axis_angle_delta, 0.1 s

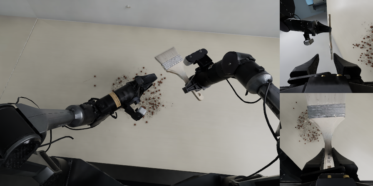R 334 -145 156, 19 32 -93, 64 -76 -13, 23. L 303 5 208, 65 -75 -13, 8 23 -97, 46. Camera -24 17 790, 43 3 -90, 9 -100 1

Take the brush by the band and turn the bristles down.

right position: -5.2 0.9 2.1; rotation: 0.79 -0.59 -0.16 2.1; gripper: 0.0
left position: 0.0 0.0 0.0; rotation: 0.89 -0.43 -0.15 0.1; gripper: 4.6
